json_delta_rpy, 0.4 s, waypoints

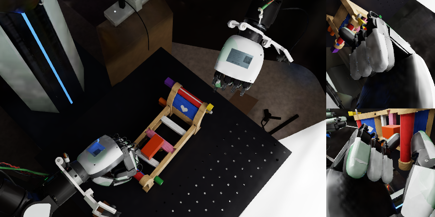R 451 -103 92, 6 41 -91, 6 -91 -41, 16, tips 38 93 69, 39 51 73, 24 75 5, 40 72 -8, 55 70 -19. L 472 211 170, -40 -5 -92, 35 -93 -10, 33, tips 17 -102 82, 17 -43 83, 14 -73 18, 31 -73 7, 48 -74 -3. Camera 647 -201 913, -28 30 -91, 73 68 0

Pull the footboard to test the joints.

{"right": {"position": {"x": 0.3, "y": -1.8, "z": -4.6}, "rotation": {"roll": 0.6, "pitch": 0.3, "yaw": 0.1}, "grip": 0.00, "middle": {"middle_x": -0.5, "middle_y": -0.1, "middle_z": -0.7}, "little": {"little_x": 0.0, "little_y": 0.0, "little_z": -0.1}}, "left": {"position": {"x": 0.1, "y": 0.2, "z": -0.1}, "grip": 0.40, "thumb": {"thumb_x": 0.0, "thumb_y": 0.4, "thumb_z": 0.0}, "index": {"index_x": 0.0, "index_y": -0.7, "index_z": -0.2}, "middle": {"middle_x": 0.0, "middle_y": 0.0, "middle_z": 0.1}, "ring": {"ring_x": 0.0, "ring_y": 0.0, "ring_z": -0.1}}}
